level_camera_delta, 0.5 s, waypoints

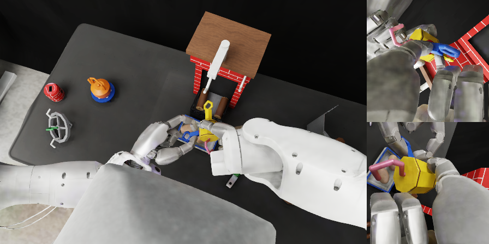R 61 623 187, -73 61 29, -62 -78 9, 44, tips -50 -72 198, -49 -125 198, -22 -77 96, -3 -81 91, 17 -87 82. L 32 640 183, 97 22 11, -11 -2 99, 9, tips -37 93 189, -37 110 190, -17 82 97, 2 84 90, 22 86 82. Camera 875, 0 95 32, 100 0 0

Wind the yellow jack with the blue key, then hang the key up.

R501500500502498500456t500500500i500500500m500500500l500500500 L500502500498502500491t500500500i500500500
